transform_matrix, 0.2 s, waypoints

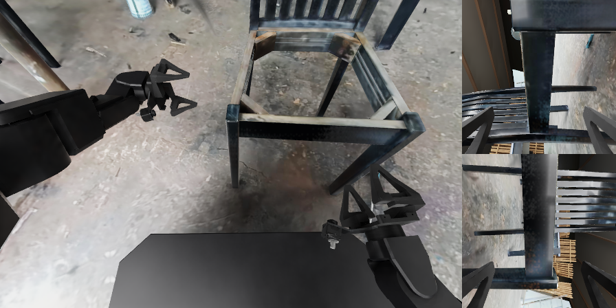R 375 -222 379, 100 7 0, 0 -1 100, 99. L 642 149 380, -12 -99 1, 0 -1 -100, 99. Base. Camera 218 27 768, 50 2 -86, -1 -100 -3
right matrix: -0.074 0.001 0.997 0.375 0.997 -0.008 0.074 -0.222 0.008 1.000 -0.001 0.379; gripper: 0.099
left matrix: -0.993 -0.001 -0.119 0.642 0.119 -0.011 -0.993 0.149 0.000 -1.000 0.011 0.380; gripper: 0.099
base: 0.000 0.000 0.000

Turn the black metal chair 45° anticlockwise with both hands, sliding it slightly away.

right matrix: -0.073 0.002 0.997 0.375 0.997 -0.008 0.073 -0.222 0.008 1.000 -0.002 0.379
left matrix: -0.993 0.011 -0.121 0.644 0.121 -0.001 -0.993 0.150 -0.011 -1.000 -0.001 0.384
base: 0.010 0.002 0.004
